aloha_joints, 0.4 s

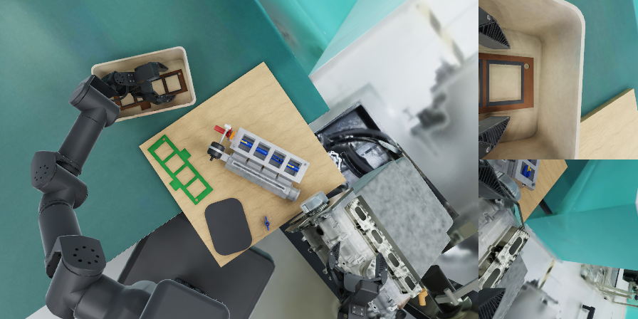R joints 25 -11 -32 -156 -2 71 41, 374 -336 271, 80 19 -57, 25 -97 2, 108. L joints -27 42 -26 -52 11 12 -49, 521 395 13, 46 -44 -77, -69 -73 1, 89. Camera 356 33 1532, 4 3 -100, 50 -87 0
[-0.464, 0.731, -0.455, -0.914, 0.191, 0.202, -0.859, 0.83, 0.443, -0.194, -0.554, -2.730, -0.040, 1.237, 0.719, 1.00]

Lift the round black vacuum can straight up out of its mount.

[-0.363, 0.895, -0.375, -1.311, 0.298, 0.475, -0.857, 0.82, 0.443, -0.194, -0.554, -2.730, -0.040, 1.237, 0.719, 1.00]
